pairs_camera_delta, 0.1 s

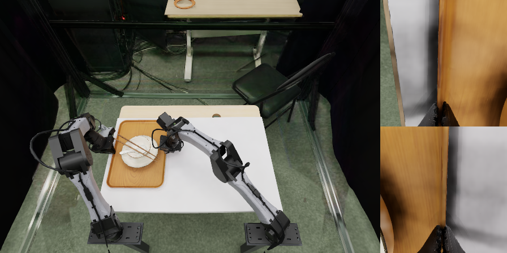R -118 123 1084, -34 53 77, 94 20 27, 4. L -380 125 1093, 35 53 77, 94 -18 -30, 5. Camera 979, -3 -56 -83

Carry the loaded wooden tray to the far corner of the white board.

R: position x=+2 y=+1 z=+2 rotation rx=+0.2 ry=+0.8 rz=-0.5 grip=-4 | L: position x=+4 y=+0 z=+1 rotation rx=-0.1 ry=+0.5 rz=-0.5 grip=-5
